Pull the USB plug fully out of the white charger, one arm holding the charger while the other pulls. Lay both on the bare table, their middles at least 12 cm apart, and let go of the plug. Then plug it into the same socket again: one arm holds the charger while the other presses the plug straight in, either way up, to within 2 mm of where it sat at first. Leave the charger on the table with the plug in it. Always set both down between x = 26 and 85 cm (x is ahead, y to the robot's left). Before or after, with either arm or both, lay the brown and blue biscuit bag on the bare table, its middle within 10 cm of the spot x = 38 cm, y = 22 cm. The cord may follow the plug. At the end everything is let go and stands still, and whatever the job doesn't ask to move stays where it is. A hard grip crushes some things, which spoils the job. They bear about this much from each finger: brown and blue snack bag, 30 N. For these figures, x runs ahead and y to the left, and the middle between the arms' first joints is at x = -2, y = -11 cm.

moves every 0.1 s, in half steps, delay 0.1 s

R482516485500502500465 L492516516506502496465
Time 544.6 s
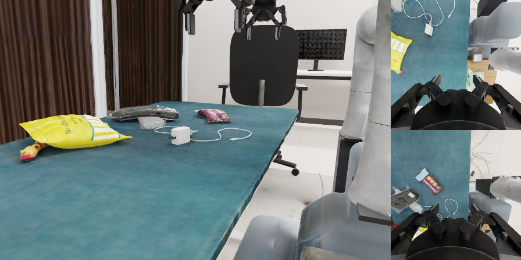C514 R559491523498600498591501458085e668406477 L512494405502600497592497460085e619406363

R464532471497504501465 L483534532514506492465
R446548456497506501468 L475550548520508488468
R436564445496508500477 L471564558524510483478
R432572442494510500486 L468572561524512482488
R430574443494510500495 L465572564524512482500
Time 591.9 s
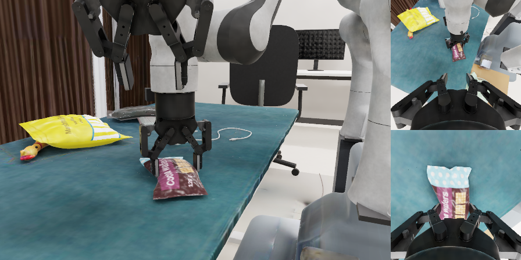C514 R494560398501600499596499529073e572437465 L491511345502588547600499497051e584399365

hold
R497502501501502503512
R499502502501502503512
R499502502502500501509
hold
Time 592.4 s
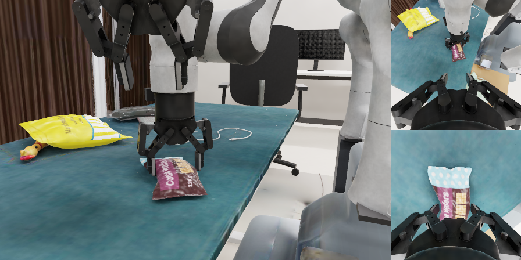C514 R494560398500600500596500529085e572437464 L491511345502588547600499497051e584399365

R501474503
R501446503
R503418503
R509396505
R517386506
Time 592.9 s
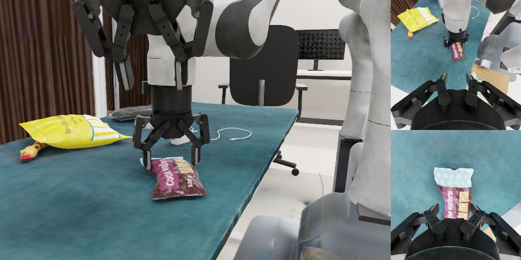C514 R491554397498600500596502529085e574435465 L491511345502588547600499497051e584399365

R522384509
R526416510498500493500
R526448510499500491500
R527476513499498491500
R530494512499498491500
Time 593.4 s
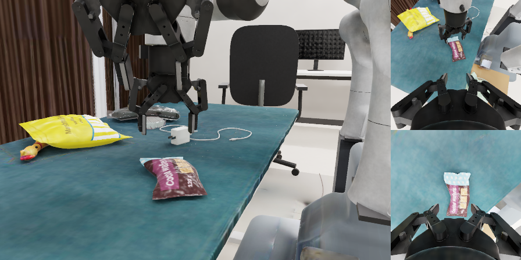C514 R490540397496600500596504528085e578429466 L491511345502588547600499497051e584399365

R530498512499498491500
R528496511499498491500
R526496510499498491500
R526494510499498491500
R526494510499498491500
R526494510499498491500
R526494510499498491500
R526494510499498491500
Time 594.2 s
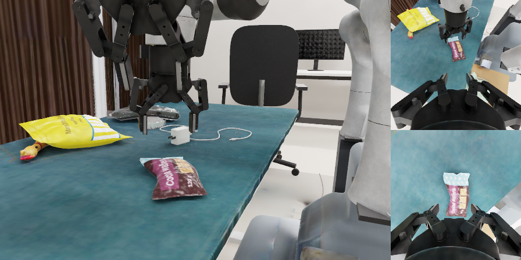C514 R491540397496600501596503528085e578429466 L491511345502588547600499497051e584399365

R522494509498498493500
R519492507
R512492507
R509494504
R507494503
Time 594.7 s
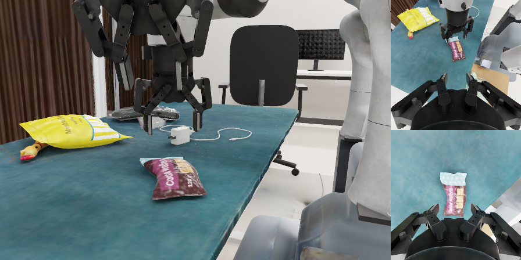C514 R493540398499600500596501529085e578428467 L491511345502588547600499497051e584399365

R507496503
R507496503
R506494502
R506494502
R506494502
R506494502
R506496502
R506496502
R505496504
R503496503
R503496503
R504496501
R504496501
R504498501
R504498501
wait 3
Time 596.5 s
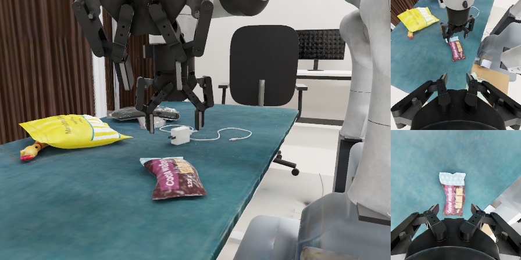C514 R494539398500600500596500529085e579428467 L491511345502588547600499497051e584399365

hold
hold
hold
hold
hold
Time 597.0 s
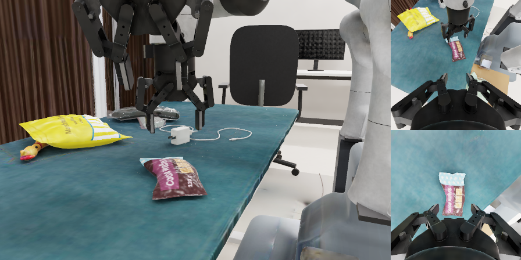C514 R494539398500600500596500529085e579427467 L491511345502588547600499497051e584399365

hold
hold
hold
hold
hold
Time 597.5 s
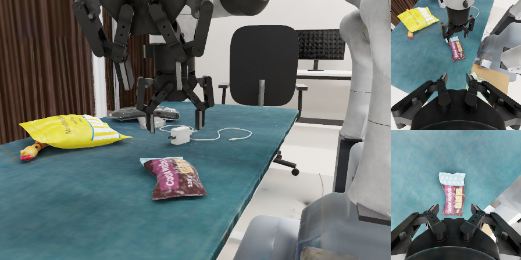C514 R494539398500600500596500529085e579427467 L491511345502588547600499497051e584399365

done
